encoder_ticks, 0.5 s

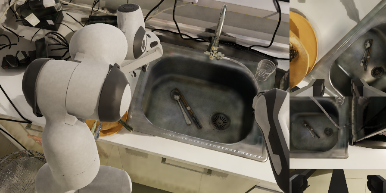R joints 0 -43 0 -156 1 117 45, 330 -249 539, 7 1 -100, -1 -100 -2, 78. L joints 8 9 -8 -133 -10 129 7, 478 228 362, -20 -16 -97, 71 -71 -3, 34. Camera -144 44 1415, 44 11 -89, 25 -97 0
2049,1553,2044,267,2057,3378,2559,78,2144,2146,1953,539,1931,3517,2127,34

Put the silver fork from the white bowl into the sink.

2049,1553,2044,267,2057,3378,2559,78,2203,2229,1982,649,1890,3435,2224,40
